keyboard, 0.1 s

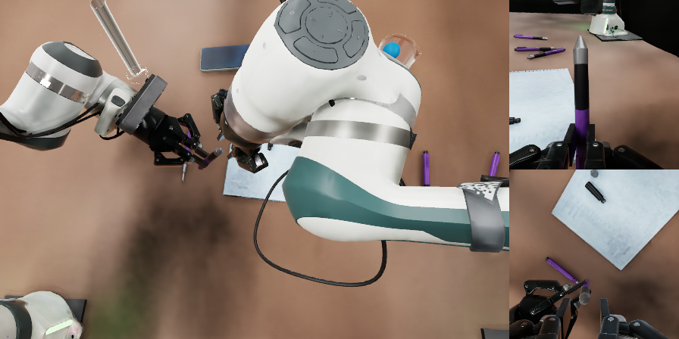R -43 525 232, -27 95 14, 49 27 -83, 32. L -104 642 250, 81 39 -43, -43 -9 -90, 14. Camera 748, 0 94 33, 100 0 0

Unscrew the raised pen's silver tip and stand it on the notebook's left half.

L> d2 w1 l1 x14
